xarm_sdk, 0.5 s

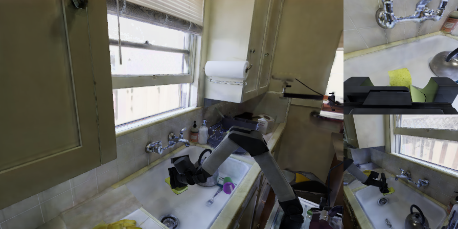R 505 69 3, 79 -37 -48, -42 -91 0, 53. Camera 34 699 612, 61 -75 -28, -77 -64 3
arm.set_servo_cartesian([505.2, 69.1, 2.8, -179.9, -61.3, -25.1])
arm.set_gripper_position(608)

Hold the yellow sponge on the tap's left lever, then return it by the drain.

arm.set_servo_cartesian([503.2, 45.8, -97.1, -182.2, -59.1, -28.9])
arm.set_gripper_position(489)
